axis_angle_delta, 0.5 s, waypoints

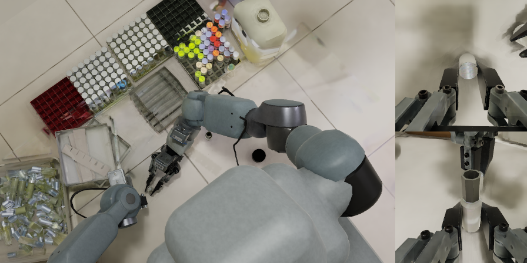R 236 93 25, -32 85 -41, 93 36 0, 19. L 227 153 21, 0 -1 -100, -33 -94 1, 19. Camera 88 26 1659, 13 -9 -99, -60 -80 0

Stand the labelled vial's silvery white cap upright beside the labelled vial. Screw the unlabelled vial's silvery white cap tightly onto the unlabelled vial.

right position: 0.0 -0.1 0.7; rotation: -0.93 -0.36 0.00 15.5; gripper: 1.3
left position: -0.3 -1.0 9.4; rotation: -0.82 -0.23 0.52 13.2; gripper: 1.3
